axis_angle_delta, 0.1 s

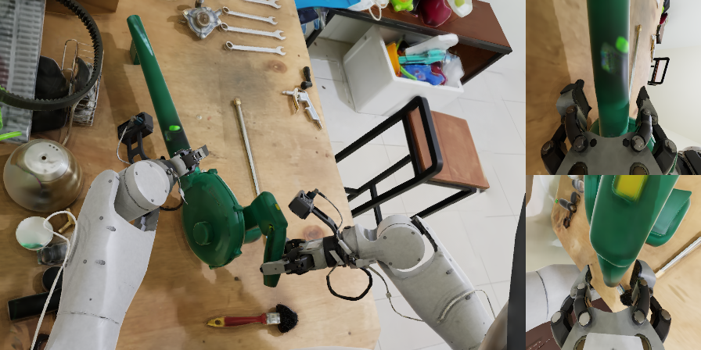R 299 -169 109, 8 74 -66, 48 -61 -63, 73. L 537 -49 60, 55 -60 -58, 13 -63 77, 83. Camera 136 208 863, 37 -43 -82, -18 -90 40

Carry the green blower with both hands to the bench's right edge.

right position: 0.0 0.0 0.0; rotation: -0.12 -0.64 -0.76 0.2; gripper: 6.8
left gripper: 7.9
